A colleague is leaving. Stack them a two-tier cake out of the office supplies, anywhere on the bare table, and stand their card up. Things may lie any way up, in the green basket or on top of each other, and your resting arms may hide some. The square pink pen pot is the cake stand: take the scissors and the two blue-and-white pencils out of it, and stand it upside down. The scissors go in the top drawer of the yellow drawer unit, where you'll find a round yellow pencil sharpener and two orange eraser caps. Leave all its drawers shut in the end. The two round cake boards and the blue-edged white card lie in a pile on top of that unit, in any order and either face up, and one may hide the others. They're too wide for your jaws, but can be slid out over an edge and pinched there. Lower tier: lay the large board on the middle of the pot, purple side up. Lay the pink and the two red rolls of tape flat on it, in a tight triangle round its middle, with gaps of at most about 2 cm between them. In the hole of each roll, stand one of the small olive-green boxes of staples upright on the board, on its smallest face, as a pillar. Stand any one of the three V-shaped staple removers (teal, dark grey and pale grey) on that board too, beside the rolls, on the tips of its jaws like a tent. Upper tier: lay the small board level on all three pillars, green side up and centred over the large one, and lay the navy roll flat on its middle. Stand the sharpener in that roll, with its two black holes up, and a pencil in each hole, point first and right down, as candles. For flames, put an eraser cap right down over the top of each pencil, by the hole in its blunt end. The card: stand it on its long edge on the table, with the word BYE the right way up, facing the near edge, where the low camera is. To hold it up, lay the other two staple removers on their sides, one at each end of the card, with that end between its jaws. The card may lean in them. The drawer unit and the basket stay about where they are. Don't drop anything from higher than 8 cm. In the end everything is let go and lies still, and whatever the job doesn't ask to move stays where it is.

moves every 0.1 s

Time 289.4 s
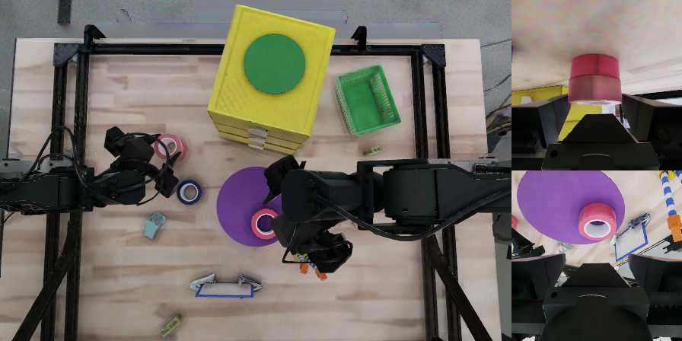C585 R511629237448580471550501413078 L452665279552560561424500565061

L499501500500500500489
L500500500500500500489
hold
hold
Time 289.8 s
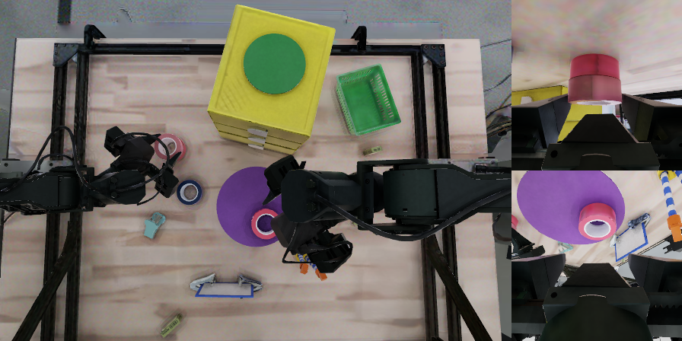C585 R511629237448580471550501413078 L452665279551560561424500565061

L499495500
L499489500
L500486500
L500485500
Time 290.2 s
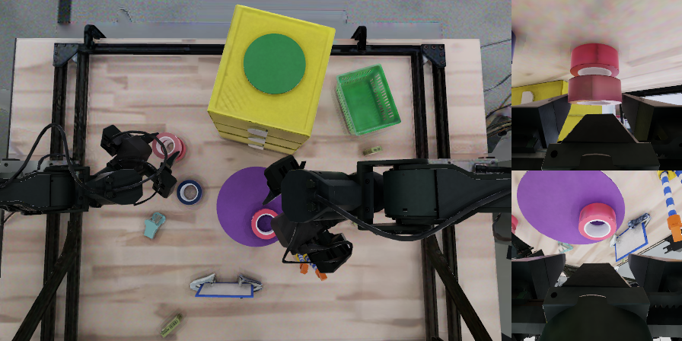C585 R511629237448580471550501413078 L452661279551561561424500565061

L499485500
L500485500
L500485500
L500487500
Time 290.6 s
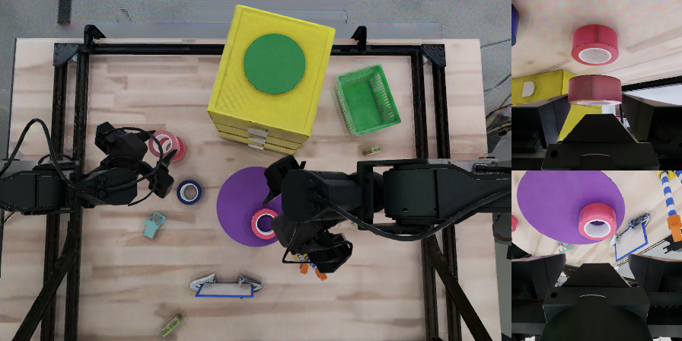C585 R511629237448580471550501413078 L452656279551561561424500565061

L500487500
L500486500
L499484500
L499484500
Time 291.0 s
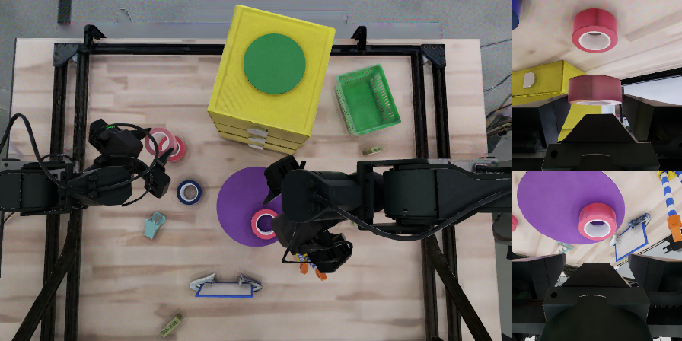C585 R511629237448580471550501413078 L452650279551561561424500564061

L500487500
L500487500
L500486500
L499486500
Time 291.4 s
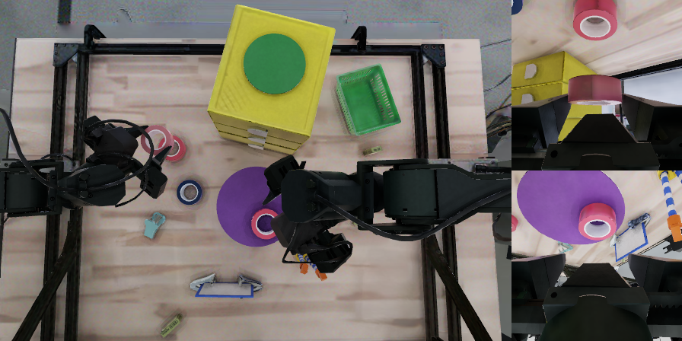C585 R511629237448580471550501413078 L452645279551561561424500564061

L500492500
L500498500
hold
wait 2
L506499496500503501490
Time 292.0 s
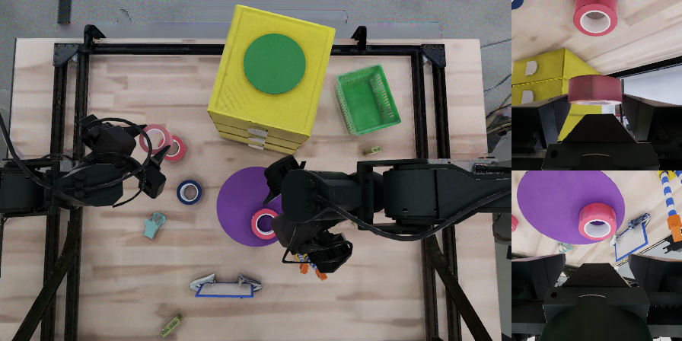C585 R511629237448580471550501413078 L452643279551561561424500565061

L523497485499511501490
L545495471498521501490
L562493456499530501490
L570494445500536501490
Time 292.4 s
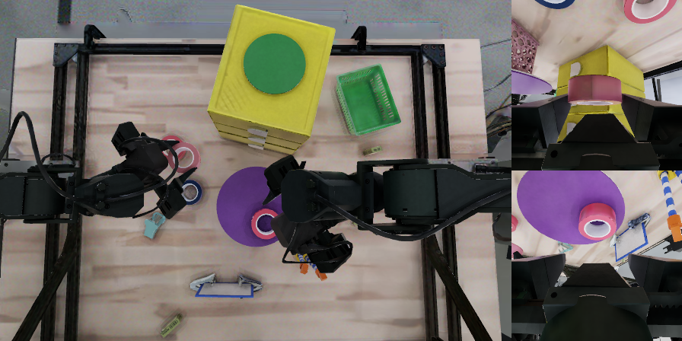C585 R511629237448580471550501413078 L471642266566563541448500585061

L569496439501537499490
L561498440501534498490
L547499448502528497490
L528500467501517498490
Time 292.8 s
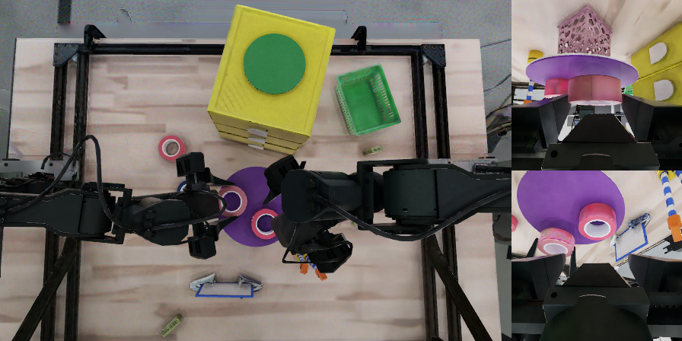C585 R511629237448580471550501413078 L493642245579561509488500599061

L511501487501507499490
L502500498
hold
hold
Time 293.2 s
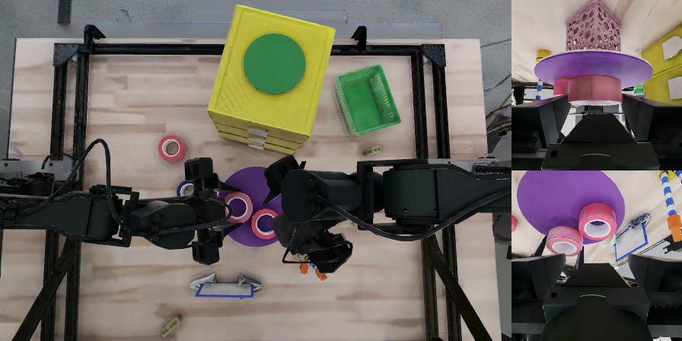C585 R511629237448580471550501413078 L495642243579561507492500600061

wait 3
L500503501
L501506501499500499490
L501508501
L500509500
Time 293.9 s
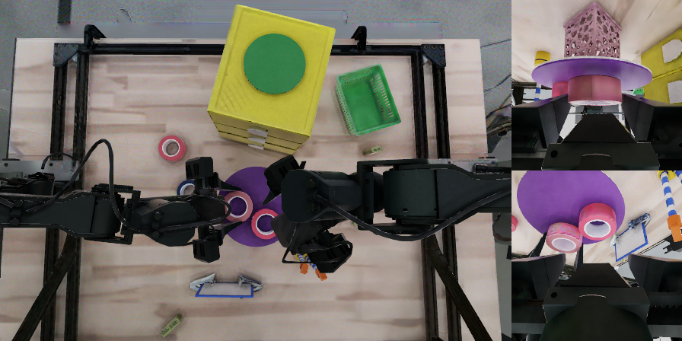C585 R511629237448580471550501413078 L495644244580560507492500600061

L500507500
L500506500
L500503500500500500515
L500501500500500500515
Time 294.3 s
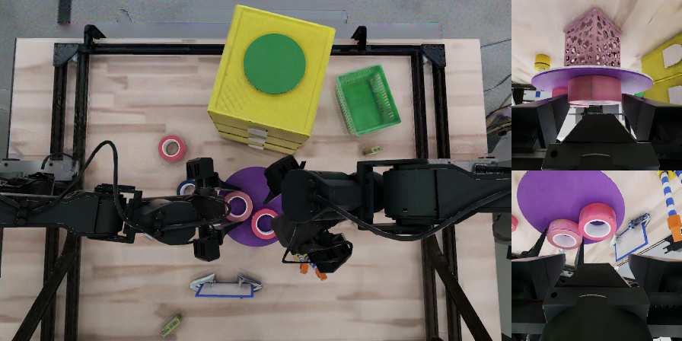C585 R511629237448580471550501413078 L495646244580560506492500600068

L500500500500500500511
hold
hold
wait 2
L496497500
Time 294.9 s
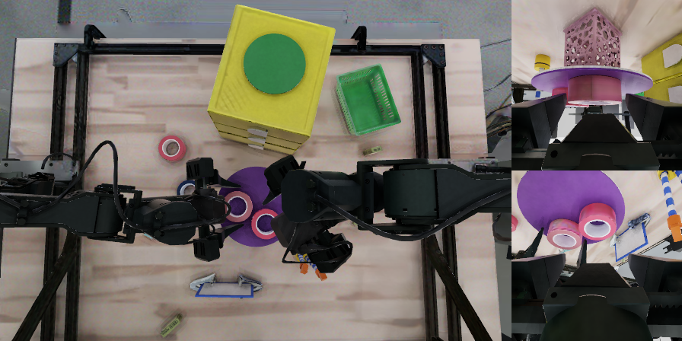C585 R511629237448580471550501413078 L494645244580560506492500600074

L492494499
L489492499
L488492499
L492495500
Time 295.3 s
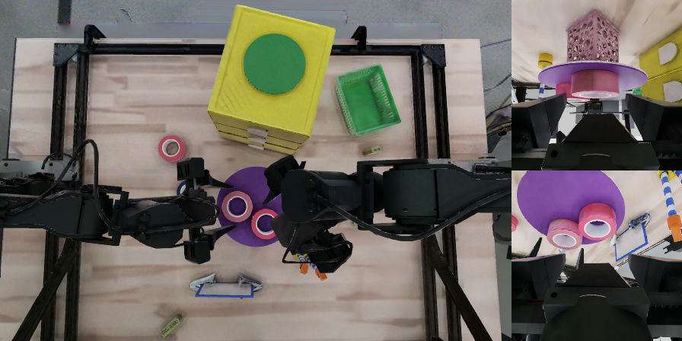C585 R511629237448580471550501413078 L490643243580560506492500600074

L492495500
L490493500
L492495500
L494494500
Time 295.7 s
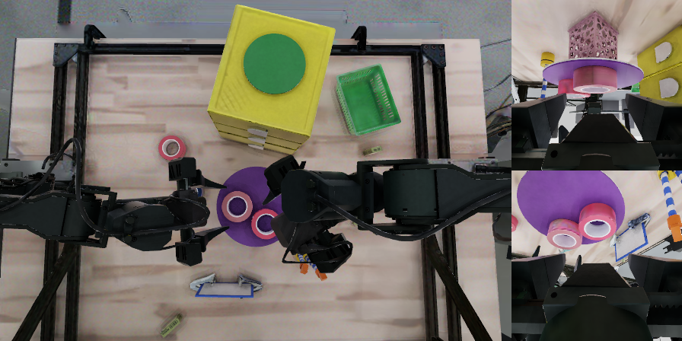C585 R511629237448580471550501413078 L487640243580560506492500600074

L492492500
L494493499
L498491500500500500505
L500487500500500500505
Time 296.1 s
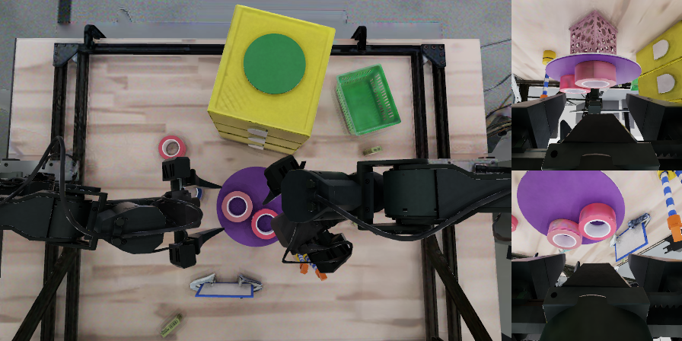C585 R511629237448580471550501413078 L486637243580560506492500600077

L501486500
L500492499
L500497500
hold
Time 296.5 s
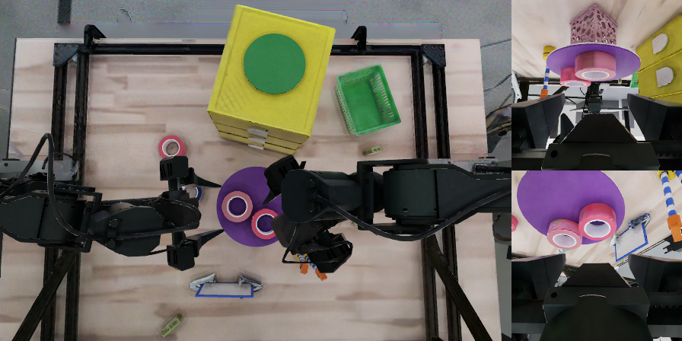C585 R511629237448580471550501413078 L486634243580560506492500600078

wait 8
R506495501
R524483504
R546470507
R562466508
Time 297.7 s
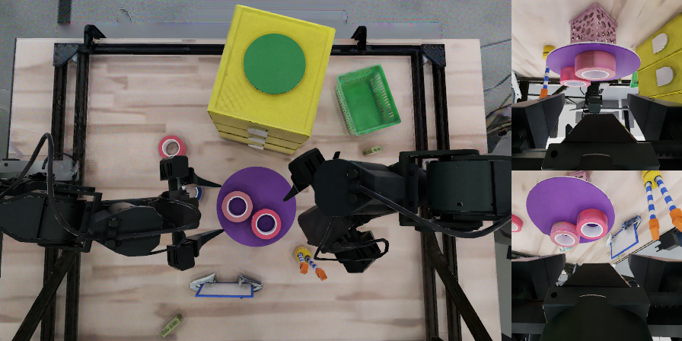C585 R523621239447580471549501413078 L486634243580560506492500600078

R567468506
R560476504
R541486502
R518496500
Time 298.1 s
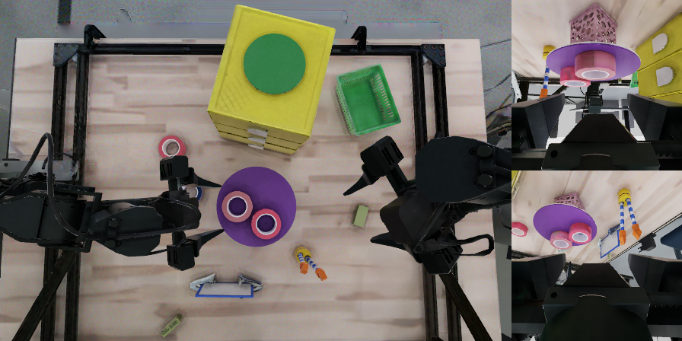C585 R543612241447580471549501413078 L486634243580560506492500600078

R504499499
hold
hold
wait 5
L491500516497493500500
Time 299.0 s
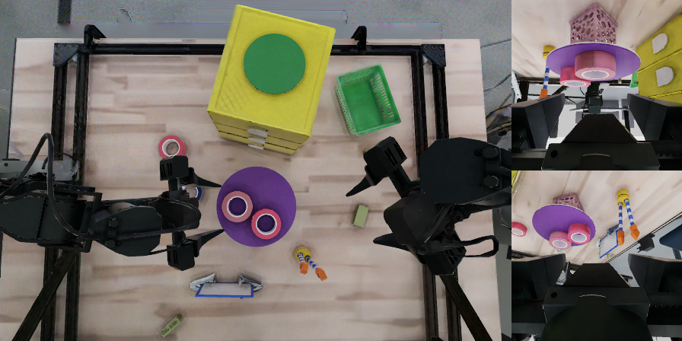C585 R543612241447580471550501413078 L485634244580560507491501600078

L470502548490479499500
L451504570485467498500
L455506558487471498500
L477504526494486499500
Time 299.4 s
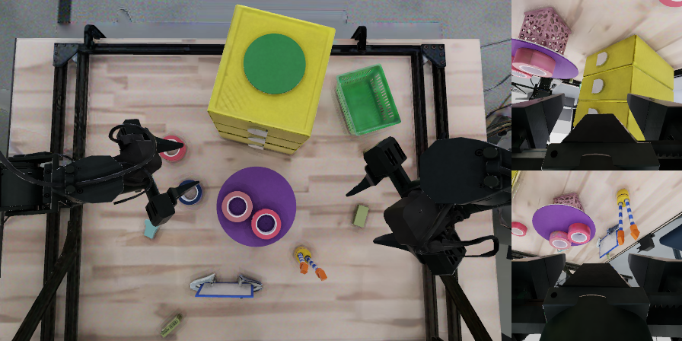C585 R543612241447580471550501413078 L470635265575560526456516588078

L495500505499497499500
hold
hold
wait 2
L485535514499494513500
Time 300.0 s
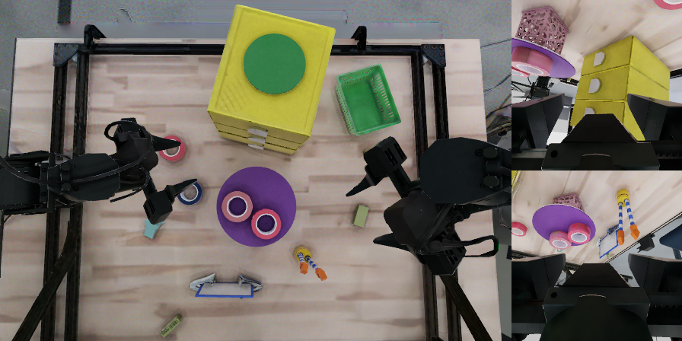C585 R543612241447580471550501413078 L468637266574562527455516588078

L446594535495484536500
L427606535493481542500
L454558517496489524500
L489513503499497506500
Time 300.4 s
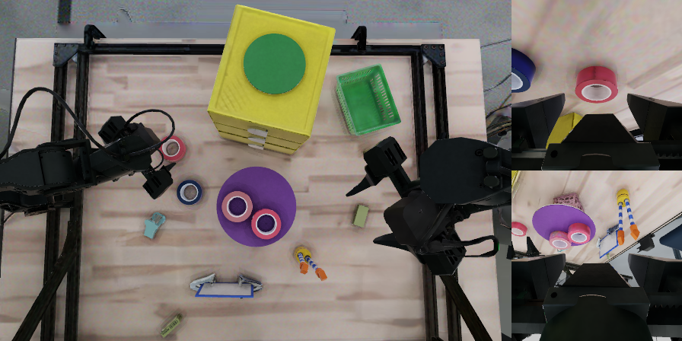C585 R543612241447580471550501413078 L448665275538586532436500577078

L502499500
hold
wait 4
L502504502
L504510504
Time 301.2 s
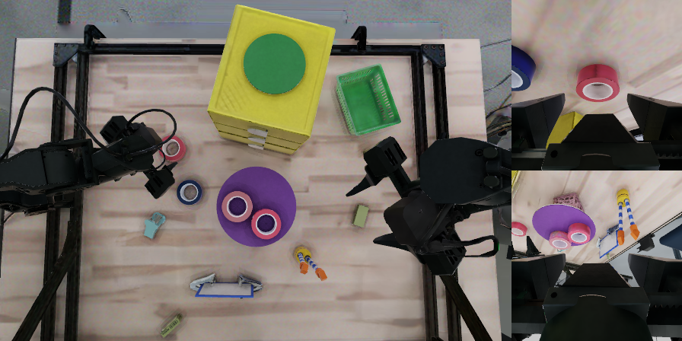C585 R543612241447580471550501413078 L449666275539586532436500577078

L504508503
L504508503
L505510504
L504509504
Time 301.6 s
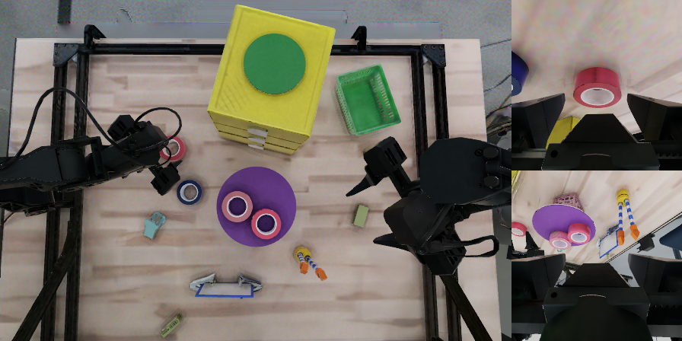C585 R543612241447580471550501413078 L451669277539586532436500577078

L503509503
L504511504
L503507503500500500468
L501503501500500500468
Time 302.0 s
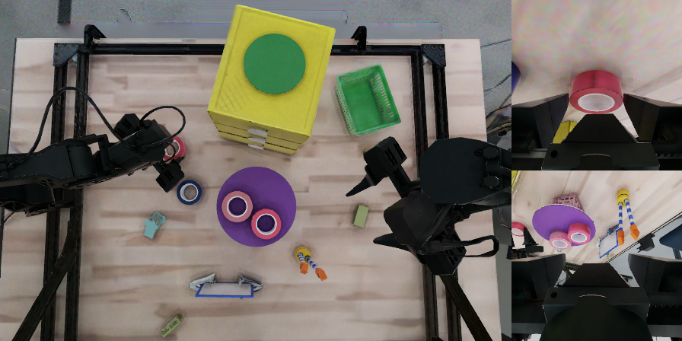C585 R543612241447580471550501413078 L452672278539586532436500577063

L500501499500501500479
L500501499500501500489
L499500500500500500489
L499500500500500500489
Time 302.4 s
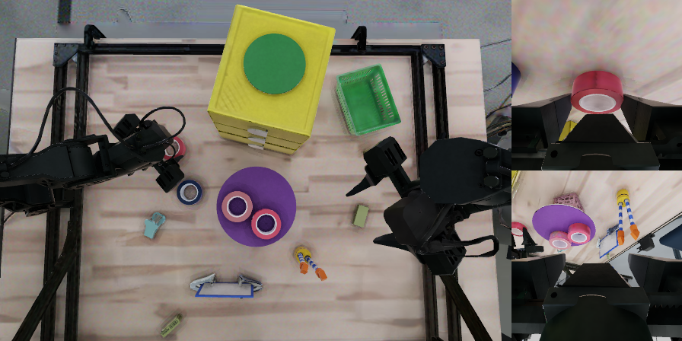C585 R543612241447580471550501413078 L452673278539586532436500577058

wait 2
L500494499
L499489499
L500485500
L501490500
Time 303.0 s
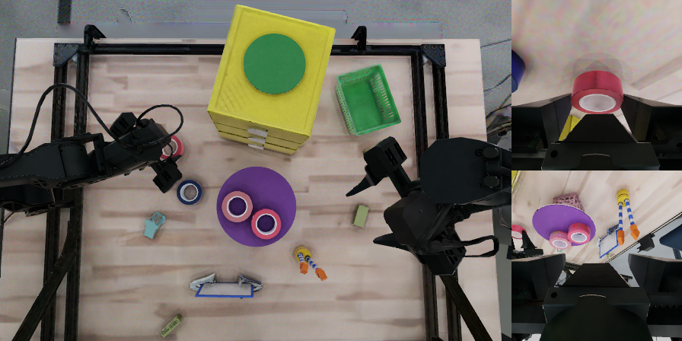C585 R543612241447580471550501413078 L452669278539586532436500577058

L500490500
L500487500
L501484500
L500484500
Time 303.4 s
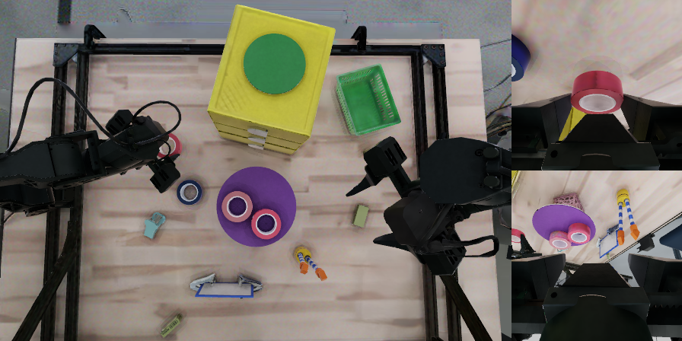C585 R543612241447580471550501413078 L452664278539586532436500577058

L500488500
L500488500
L501486500
L500487501
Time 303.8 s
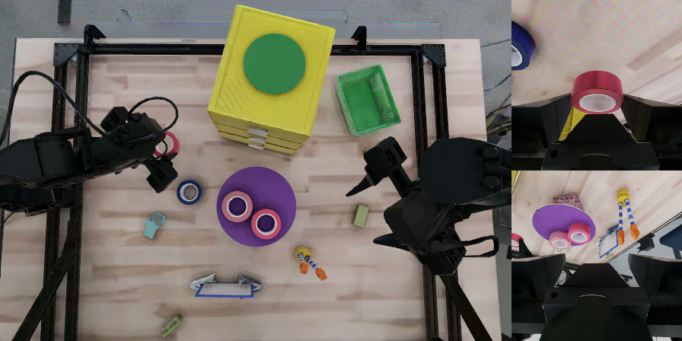C585 R543612241447580471550501413078 L452659278539586532436500577058

L500493500
L500498500
hold
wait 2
L504495500
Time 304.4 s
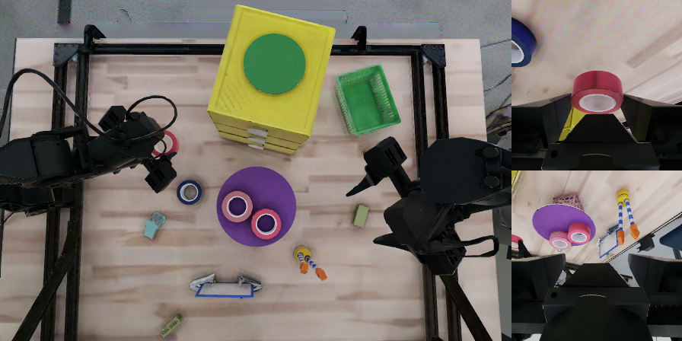C585 R543612241447580471550501413078 L452658278539586532436500577058

L514484500499498501490
L526471499499497501490
L532462497499496500490
L532461496499496500490
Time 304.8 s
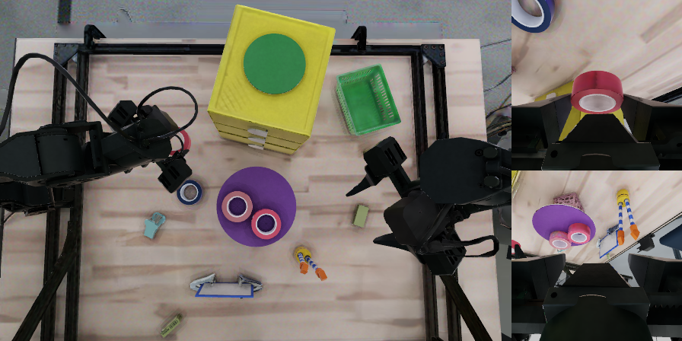C585 R543612241447580471550501413078 L463646278537587533433500575058

L528466495499496500490
L518478496
L508491497
L501499499
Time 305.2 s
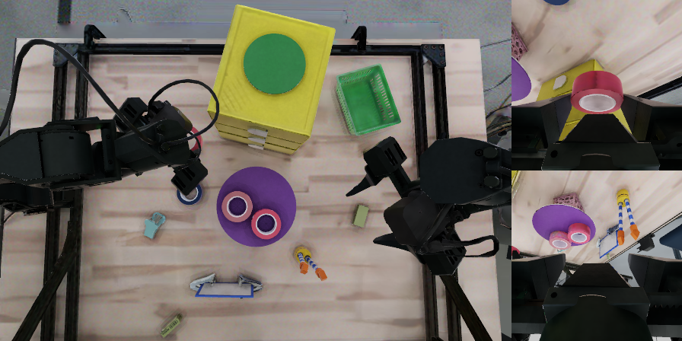C585 R543612241447580471550501413078 L469639277536587533431501572058

hold
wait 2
L502499500
L508496498499499501490
L516493495499498501490
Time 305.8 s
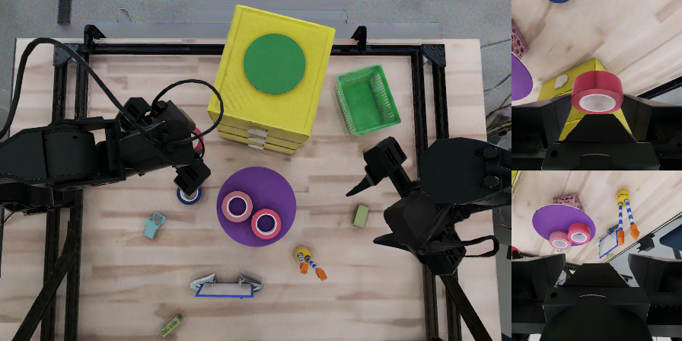C585 R543612241447580471550501413078 L471638276535588533431500572058

L524490492500497500490
L530488490500496500490
L534487486500495500490
L537488482500495500490
